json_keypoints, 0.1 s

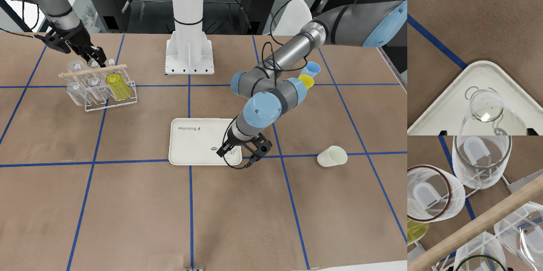R 209 -394 147, 1 1 -100, -41 -91 -1, 62. L 571 147 74, -8 -7 -99, 67 -74 0, 88. Camera 807 4 704, -41 7 -91, 6 100 5
{"right": {"points": [208.3, -394.5, 267.4, 225.6, -356.6, 147.7, 192.3, -431.2, 147.1]}, "left": {"points": [580.6, 156.2, 192.9, 606.9, 107.2, 73.7, 534.9, 187.3, 73.5]}}

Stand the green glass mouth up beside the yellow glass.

{"right": {"points": [206.8, -392.4, 276.7, 215.8, -373.9, 156.7, 199.0, -411.4, 156.8]}, "left": {"points": [580.5, 155.6, 208.9, 606.7, 106.5, 89.8, 535.0, 186.5, 89.5]}}
